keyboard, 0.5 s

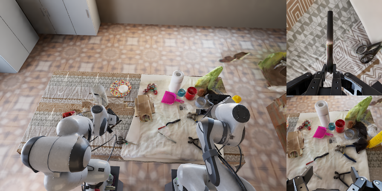R 382 844 429, 2 88 47, 100 2 -7, 88. L -264 1162 435, 0 100 0, 68 0 -74, 18. Camera 1229, 1 84 54, 100 -1 0

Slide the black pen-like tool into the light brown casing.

L> d63 s13 q11 x18
